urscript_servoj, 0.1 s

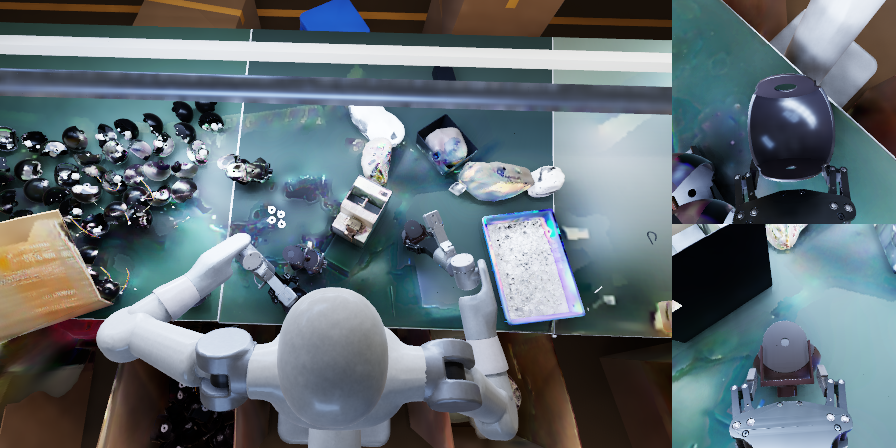R joints -21 36 6 -117 16 52 27, 383 -266 87, 57 29 -77, 46 -89 0, 71. L joints -32 61 69 -106 5 -8 -67, 201 165 30, -32 -40 -86, -75 66 -3, 71. Camera 62 5 1277, 29 1 -96, 3 -100 0
servoj([-0.3654, 0.6256, 0.1011, -2.0422, 0.2730, 0.9042, 0.4695]) # right
rq_move(0) # right
servoj([-0.5533, 1.0587, 1.2044, -1.8490, 0.0909, -0.1451, -1.1749]) # left
rq_move(0) # left

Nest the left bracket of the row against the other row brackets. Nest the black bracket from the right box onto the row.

servoj([-0.3659, 0.6250, 0.1011, -2.0426, 0.2729, 0.9042, 0.4685]) # right
rq_move(146) # right
servoj([-0.5532, 1.0592, 1.2046, -1.8432, 0.0854, -0.1575, -1.1719]) # left
rq_move(149) # left
